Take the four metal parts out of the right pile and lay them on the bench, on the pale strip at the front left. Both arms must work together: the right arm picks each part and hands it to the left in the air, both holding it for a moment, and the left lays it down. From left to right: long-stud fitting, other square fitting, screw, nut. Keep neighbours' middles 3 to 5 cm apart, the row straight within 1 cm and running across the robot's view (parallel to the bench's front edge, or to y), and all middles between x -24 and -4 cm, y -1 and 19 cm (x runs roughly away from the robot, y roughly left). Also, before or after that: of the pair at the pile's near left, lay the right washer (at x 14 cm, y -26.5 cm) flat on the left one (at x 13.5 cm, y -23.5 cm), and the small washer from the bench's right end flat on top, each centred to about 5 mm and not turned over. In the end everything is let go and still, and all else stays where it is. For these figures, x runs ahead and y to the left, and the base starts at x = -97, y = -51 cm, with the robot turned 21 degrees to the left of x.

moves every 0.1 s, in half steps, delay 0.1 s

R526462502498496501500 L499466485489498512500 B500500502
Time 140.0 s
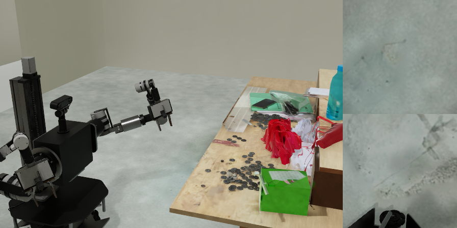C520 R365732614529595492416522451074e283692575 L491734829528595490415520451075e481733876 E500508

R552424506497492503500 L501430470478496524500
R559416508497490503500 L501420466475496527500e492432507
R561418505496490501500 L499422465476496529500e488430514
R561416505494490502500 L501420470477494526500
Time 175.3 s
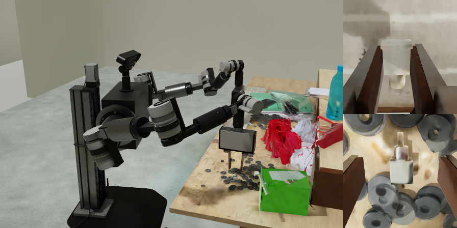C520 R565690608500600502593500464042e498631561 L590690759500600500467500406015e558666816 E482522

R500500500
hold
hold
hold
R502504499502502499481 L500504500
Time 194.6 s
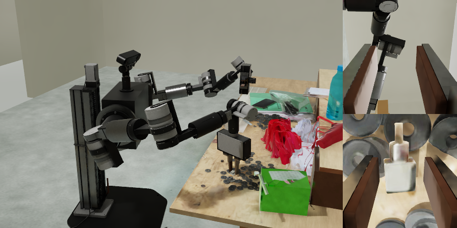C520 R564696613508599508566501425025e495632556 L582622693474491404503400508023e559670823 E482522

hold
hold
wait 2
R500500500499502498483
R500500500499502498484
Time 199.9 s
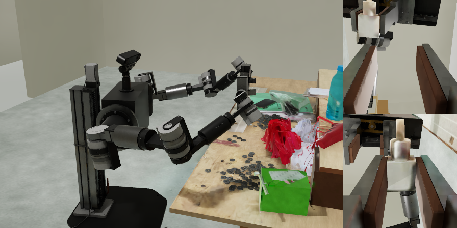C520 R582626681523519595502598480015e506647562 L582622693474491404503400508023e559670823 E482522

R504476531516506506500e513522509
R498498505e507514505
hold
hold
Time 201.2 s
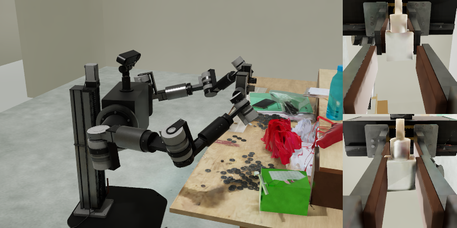C520 R583620687528508596497600493015e509651564 L583621690474491404503400508023e559669821 E482522

L500498496
L500498496
L500498496
L500498496
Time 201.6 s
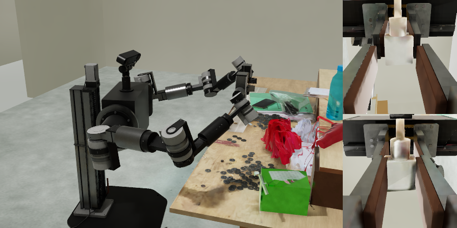C520 R583620687528508596497600493015e509651564 L583621690474491404503400508023e559668820 E482522

L500498496
L500498496
L500498496
L499498494
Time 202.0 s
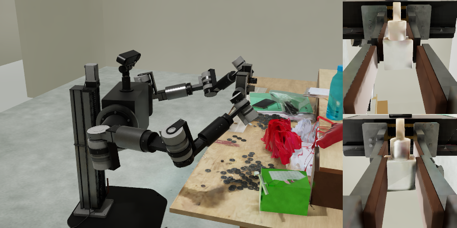C520 R583620687528508596497600493015e509651564 L583621689474491404503400508023e559668819 E482522

L499498494
hold
hold
hold
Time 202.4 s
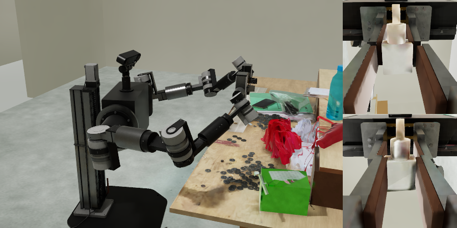C520 R583620687528508596497600493015e509651564 L583621688474491404503400508023e558667818 E482522

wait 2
L500500500503500501487
L500500500503500501487
L501498502500500500495
L501498502500500500495
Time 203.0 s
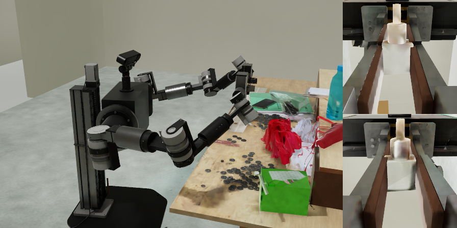C520 R583620687528508596497600493015e509651564 L583621688474492404503400507015e558667818 E482522

L500498500500500500495
L500500500500500500505
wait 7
R500500500500500500528
R500500500500500500528
R500498500500500500510
hold
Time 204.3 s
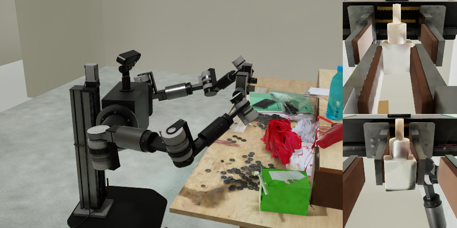C520 R583620687528508596497600493042e508651564 L583621688474492404503400507015e558667819 E482522

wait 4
R491476473
R485452447
R492466466
R499490494
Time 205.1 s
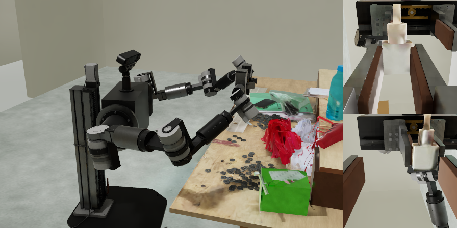C520 R581615681528508596497600493042e506649561 L583621688474492404503400507015e558667819 E482522

R500500500
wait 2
L498504501502502499500e499500498
L490520503506504495500e500500500
L480542505514506489500e501502502
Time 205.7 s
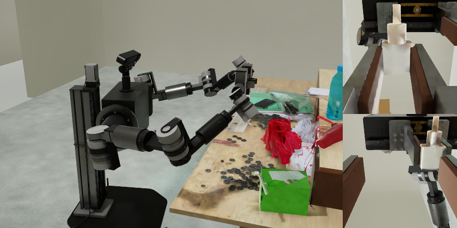C520 R581614681528508596497600493042e505648561 L582622688472494404502400506015e558667818 E482522

L474564510523508484500e502502504
L473580518531508481500e501502506
L475596530536510478500e501502506
L481608543540510476500e501502506
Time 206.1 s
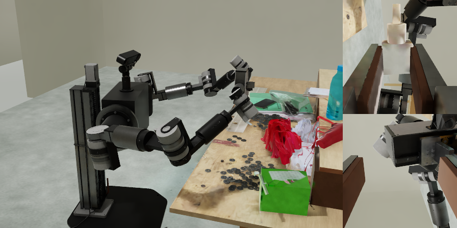C520 R581614681528508596497600493042e505648561 L576639691467518407488402485015e559667819 E482522

L491616555545508474500e502504508
L500620573551506473500e501502506
L512614588553504476500e501502506
L523604602553500476500e501502506
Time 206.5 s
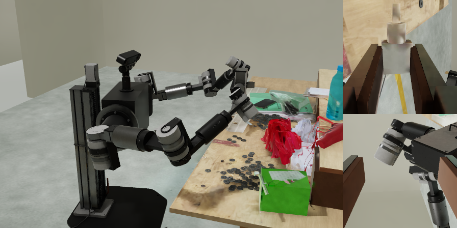C520 R581614681528508596497600493042e505648561 L575666706469557424467419452015e559668820 E482522

L529592615555496475500e502502508
L533576622555494480500e501500506
L535558623551492482500e500500504
L534540624549490483500e500502504
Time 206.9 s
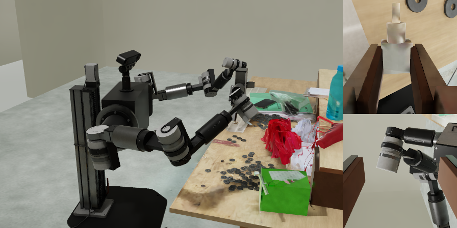C520 R581614681528508596497600493042e505648561 L582685733484588456457454422015e559669822 E482522

L528526617544488485500e500502504
L523512607539486488500e501502506
L517504594533486490500e500500504
L511498573527490491500e500500504
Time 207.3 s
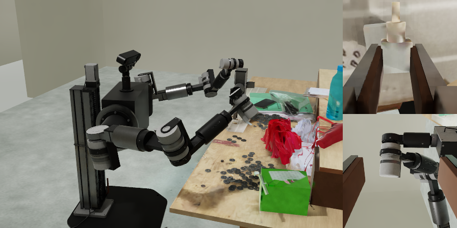C520 R581614681528508596497600493042e505648561 L588690759496599488462487408015e559669823 E482522

L506496553520492495500e501500502
L503496530510494497500e501500502
L502498508e501500502
hold
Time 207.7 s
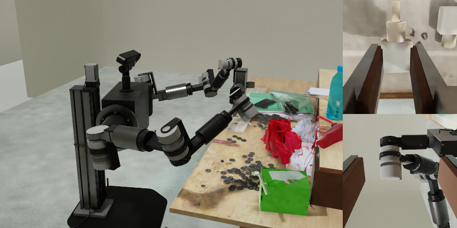C520 R581614681528508596497600493042e505648561 L589690769500600500467500406015e559669823 E482522

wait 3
R499512498494500496500e496496497
R497552495476500483500e492490493
R495602485454496469500e485482487
R495642462435492463500e478474482
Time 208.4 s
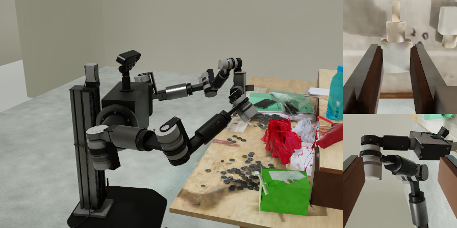C520 R581623680529519594507597478042e504647559 L589690769501600500467500406015e559669823 E482522

R498668432423490457500e472470478
R500678400415484459500e468470476
R500674367412480465500e466468476
R498652345413478471500e464468477
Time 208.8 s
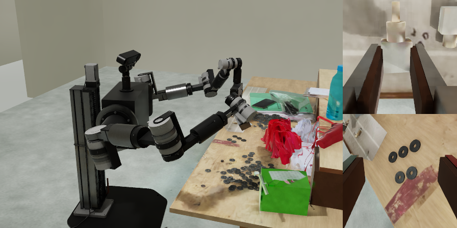C520 R580662661532563571539560430042e498641555 L589690769501600500467500406015e559669824 E482522

R494624336420478481500e467472478
R491592349434480488500e471476481
R491560380450486493500e475482485
R493532426470492499500e488490493
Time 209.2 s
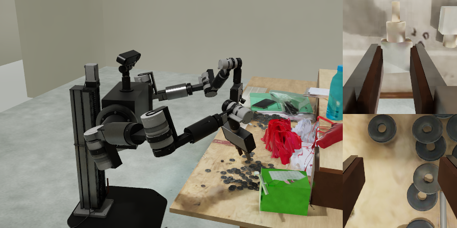C520 R578688627534589532557508418042e492635551 L589690769501600500467500406015e559669824 E482522

R497508475491498500500e495496498
hold
hold
hold
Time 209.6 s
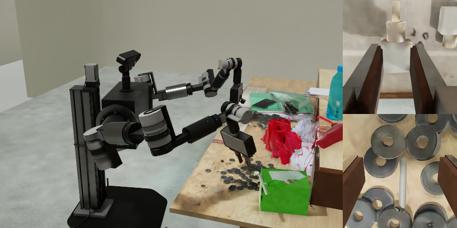C520 R577691621533591525558501419042e490634550 L589690769501600500467500406015e559669824 E482522

hold
R502504499500500500468 L500504500
R502510499500500500468 L500508500
R500510500500502500490 L500510500
R500508500 L500508500
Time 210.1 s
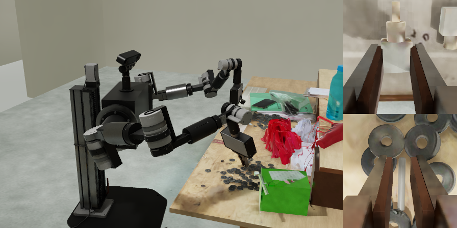C520 R578692621533591525558501419010e490635550 L589691769500600500467500406015e559670824 E482522

R500508500 L500506500
R500508500 L500506500
R500508500 L501506502
R500506500 L501506502
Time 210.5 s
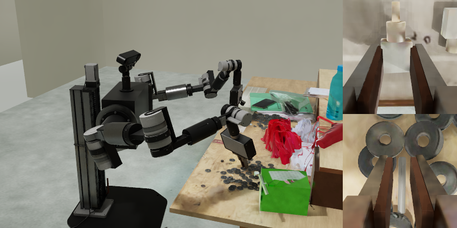C520 R578694621534591525558501418010e490635549 L589692769500600500467500406015e559672824 E482522

R499504498 L500506500
R499504498 L500504500
R500504500 L500504500
R500504500
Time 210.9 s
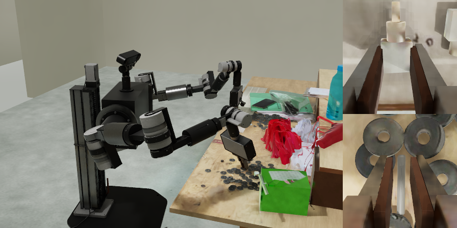C520 R578695621534591525558501418010e490636549 L589694769500600500467500406015e559672824 E482522

R500504500500502500500 L500504500
R500504500 L500504500
R500504500 L500504500
R500506500 L500504500
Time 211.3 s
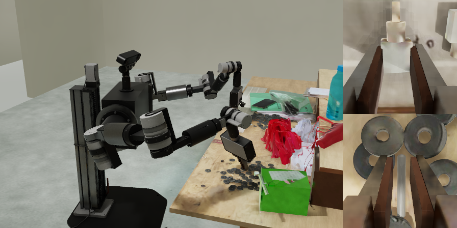C520 R578696621534591524557501418010e490636549 L589694769500600500467500406015e559673824 E482522

R500506500 L500504500
L500504500
R500504500 L500504500
hold
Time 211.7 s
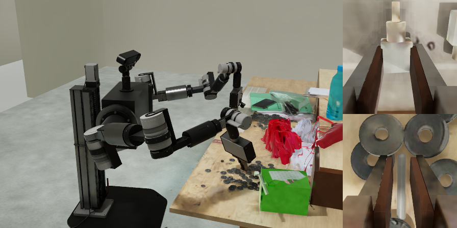C520 R578697621534591524557501418010e490637549 L589696769500600500467500406015e559674825 E482522

hold
hold
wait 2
R499500498500502500490 L500500500500500500514
R499500498500502500490 L500500500500500500509
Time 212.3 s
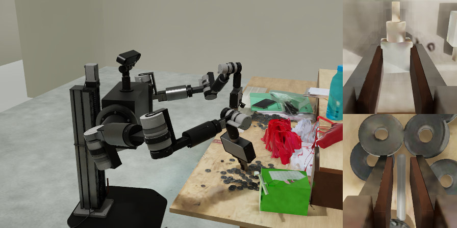C520 R578697621534591524557501418007e490637549 L589696769500600500467500406019e559674825 E482522

hold
hold
hold
hold
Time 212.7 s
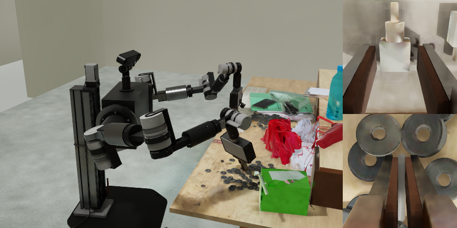C520 R578697621535591524556501417004e490636549 L589696769500600500467500406024e559674825 E482522

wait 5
R500480500 L500478500
R500460500 L500458500
R503450525513504505497 L496450473483496502500
R503448547525506510497 L492448446468494502500
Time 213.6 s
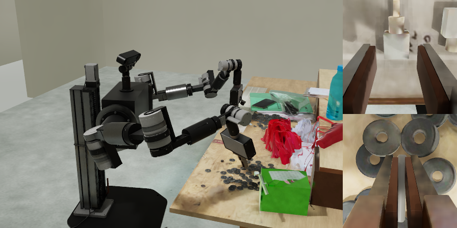C520 R578693620534591524556501417004e490635549 L589692769500600500467500405024e559671824 E482522

R502448550529508513497 L489448441466492503500
R504448549530508512497 L489448441467492505500
R505448551530508512497 L489448441465492506500
R505448551529508513497 L487448442464492504500
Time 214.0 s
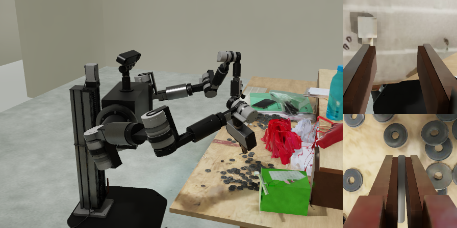C520 R578680633527586544549527417004e493636552 L587679754498596471474471408024e559669822 E482522

R504448549528508511497 L489448441466492503500
R504448549530508512497 L490448443466492503500
R504448549530508512497 L487448442464492504500
R504448549529508513497 L487450442465492506500
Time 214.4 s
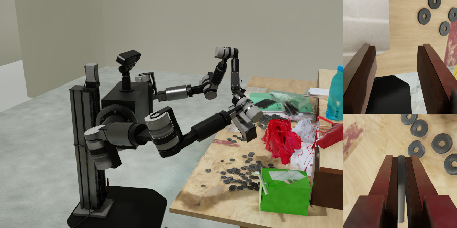C520 R579668644523576561540550423004e497638555 L584667741498584445482446418024e559672821 E482522

R504448549529508513497 L490450443467492505500
R505448551529508510497 L490450443466492503500
R502448550529508510497 L488450444466492503500
R502448550529508513497 L490450443466492503500
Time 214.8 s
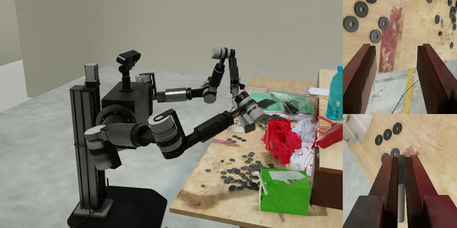C520 R580656655522562576530570435004e500640557 L582656728500566425489425435024e558678819 E482522

R504448549529508513497 L489450441464494504500
R504446549529508513497 L487450442465494506500
R501448548529508513497 L488450444467492505500
R502448550530508512497 L488450444467492505500
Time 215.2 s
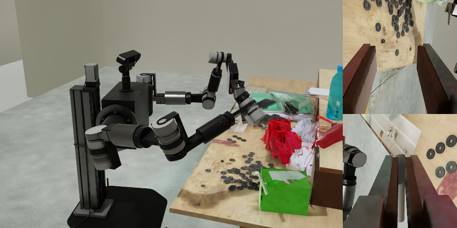C520 R581644666522545586518585451004e502643559 L579644714504542409495410457024e555686813 E482522

R503448547529508513497 L488450444467492505500
R503448547529508513497 L487452442466492503500
R504448549529508510497 L487452442466492503500
R502450550528506511497 L487452442467492505500
